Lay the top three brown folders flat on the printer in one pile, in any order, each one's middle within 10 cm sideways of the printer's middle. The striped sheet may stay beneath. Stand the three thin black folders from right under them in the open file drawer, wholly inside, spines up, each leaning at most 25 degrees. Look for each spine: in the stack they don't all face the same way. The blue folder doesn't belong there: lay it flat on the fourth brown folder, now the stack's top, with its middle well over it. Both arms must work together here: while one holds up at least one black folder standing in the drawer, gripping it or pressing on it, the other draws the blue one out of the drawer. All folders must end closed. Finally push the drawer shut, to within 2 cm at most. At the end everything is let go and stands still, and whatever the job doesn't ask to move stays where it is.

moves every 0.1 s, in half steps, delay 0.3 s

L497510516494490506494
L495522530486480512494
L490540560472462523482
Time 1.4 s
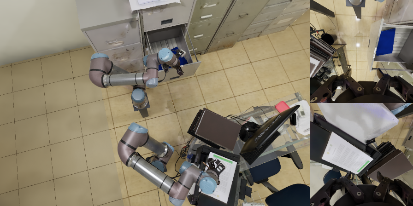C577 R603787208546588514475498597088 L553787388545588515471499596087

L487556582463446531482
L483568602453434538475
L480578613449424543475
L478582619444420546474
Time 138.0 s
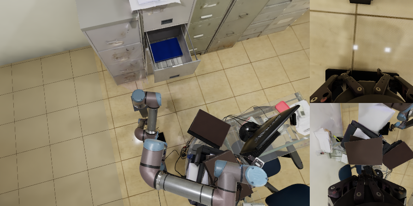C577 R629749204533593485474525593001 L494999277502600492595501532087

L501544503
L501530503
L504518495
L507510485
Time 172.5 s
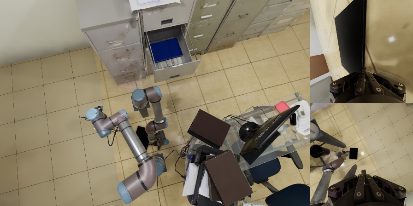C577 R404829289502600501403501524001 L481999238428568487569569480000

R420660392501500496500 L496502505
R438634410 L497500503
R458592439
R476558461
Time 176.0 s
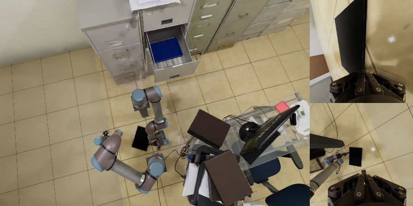C577 R395956259530595510406527522001 L480999239428568487569570480000

R556736509509498478500
R557734511509498478500
R557734513509500478500
R559732514507500477500
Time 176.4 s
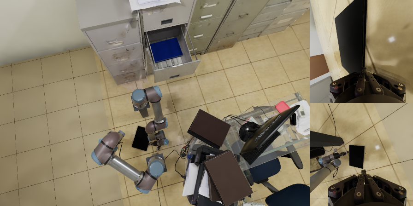C577 R401985259538592513409534522001 L481999239428568487569570480000

R560732514507500477500
R559722512506500479500
R558712509506498481500
R553692506505498485500
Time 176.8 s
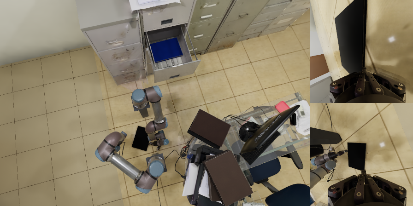C577 R408999261546587517412542523001 L481999239428568487569570480000

R548674500504498489500
R543654496502500492500
R538640493
R536628492
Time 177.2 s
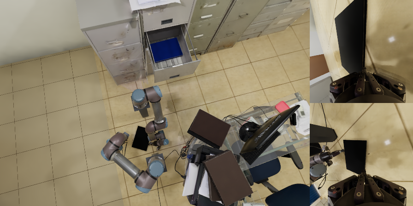C577 R414999262553583519416549524001 L481999239428568487569570480000

R534622492
R532612491
R530604492
R523576494
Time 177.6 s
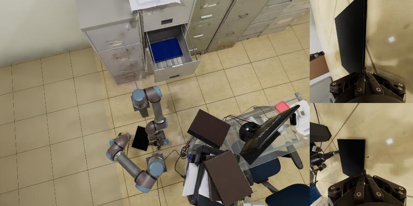C577 R419999262555581520417550524001 L481999239428568487569570480000

R516550496
R509528497
R505514497
R503506499
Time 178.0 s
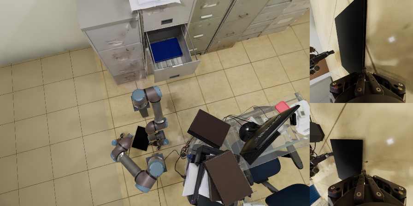C577 R422999261555581520417550524001 L481999239428568487569570480000

hold
hold
R497496501
R497494501
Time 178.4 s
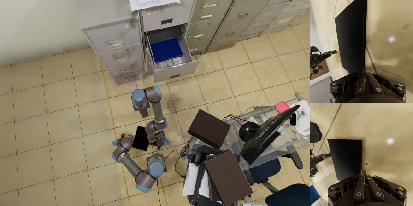C577 R423999261555581520417551524001 L481999239428568487569570480000

R497494501
R495494503
R495496503
R497498501
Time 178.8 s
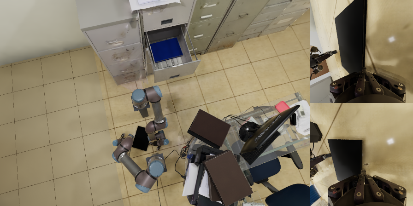C577 R424999260555581519417551524001 L481999239428568487569570480000

R497500501
hold
hold
hold
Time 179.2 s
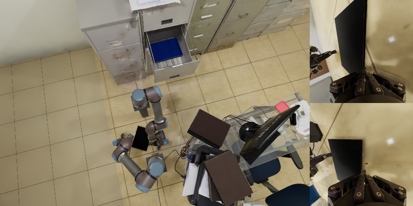C577 R423999261555581520417551524001 L481999239428568487569570480000

R501504498507512504500
R503504497514522509500
R504506495525540514500
R506506494534554519500
R506506494541568523500
R504506493546578527500
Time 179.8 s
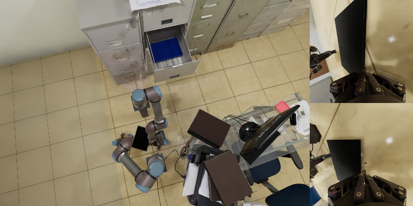C577 R422999261554582520417548529001 L481999239428568487569570480000

R504506495550584528500
R501504496551588530500
R501504498551588530500
R501504498553590531500
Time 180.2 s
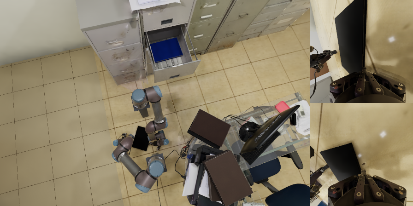C577 R423999260552583519425534556001 L481999239428568487569570480000

R501506498553590531500
R501506498554590529500
R501506496554590529500
R504506493552588529500
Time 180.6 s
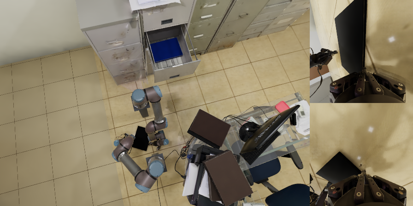C577 R423999260548585519448510585001 L481999239428568487569570480000

R507506492546580527500
R506506494543572524500
R511512493532554518500
R513518493523538513500
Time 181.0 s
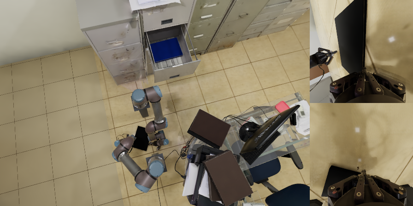C577 R423999260545587521484485597001 L481999239428568487569570480000

R517522493513522506500
R517526493507512504500
R514520494504506501500
R512514495
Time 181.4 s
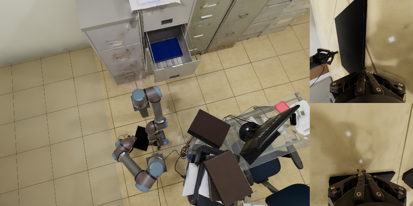C577 R423999259543587523510470595001 L481999239428568487569570480000

R509508497
R507506498
R507504498
R504502499
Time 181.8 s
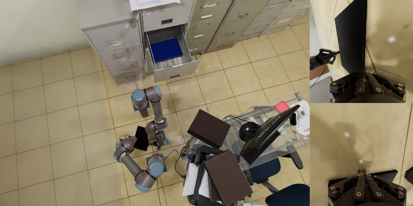C577 R424999259543587524513468594001 L481999239428568487569570480000

R504502499
hold
hold
hold
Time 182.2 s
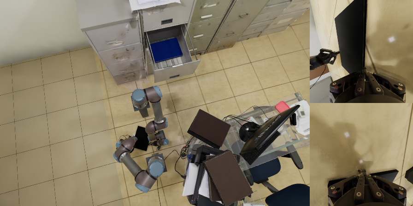C577 R425999259543587524514468594001 L481999239428568487569570480000

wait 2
R503498499
R507498498 L497500501
R509498497 L496500501
R509498499 L496500501
R507498498 L496500501
R509498499 L496500501
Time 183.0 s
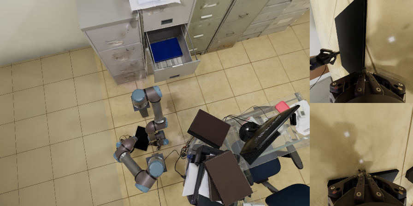C577 R426999258543587523514468594001 L481999239428568487569570480000

R509500497 L495500503
R512502495 L494502505
R515502492497500497500 L494502506
R516504490 L493502508
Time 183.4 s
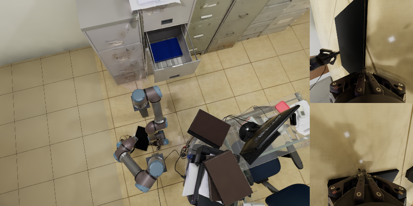C577 R426999258543587524514468594001 L480999238428568487569569480000

R518504489 L493504510
R521506488 L492504512
R521506486 L490504514504500501500
R523506486497500495500 L490506514
